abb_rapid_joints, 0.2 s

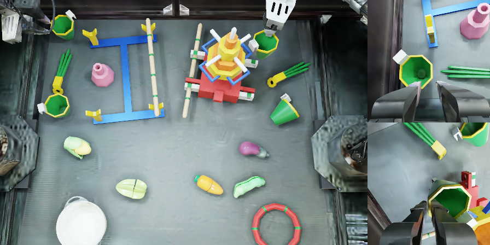R joints -60 11 4 13 83 -43, 293 -240 146, -22 10 -97, -92 31 24, 3. L joints 88 0 33 -36 55 111, 333 352 99, 9 -50 -86, -99 2 -12, 20. Camera -151 -21 908, 26 0 -97, 0 -100 0
T_ROB_R: MoveAbsJ [-59.9,11.0,4.1,13.1,82.7,-42.6], vmax, fine, tool0;
T_ROB_R: g_MoveTo 3.1;
T_ROB_L: MoveAbsJ [87.8,-0.3,33.0,-36.3,55.0,110.8], vmax, fine, tool0;
T_ROB_L: g_MoveTo 19.9;

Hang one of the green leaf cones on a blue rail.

T_ROB_R: MoveAbsJ [-59.1,10.4,2.6,13.6,81.6,-45.8], vmax, fine, tool0;
T_ROB_R: g_MoveTo 0.0;
T_ROB_L: g_MoveTo 20.6;
